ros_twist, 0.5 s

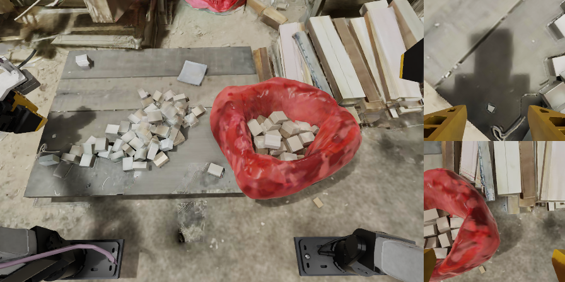R 276 -352 307, 49 1 -87, 1 -100 -1, 94. L 326 428 99, 27 -34 -90, -69 -72 6, 49. Camera 52 0 548, 40 -1 -91, -1 -100 1

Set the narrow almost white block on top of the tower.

right_twist: {linear: {x: 0.000, y: 0.000, z: 0.000}, angular: {x: 0.00, y: 0.00, z: 0.00}}
right_gripper: {position: 0.094}
left_twist: {linear: {x: -0.111, y: 0.011, z: 0.002}, angular: {x: 0.04, y: 0.03, z: -0.42}}
left_gripper: {position: 0.044}
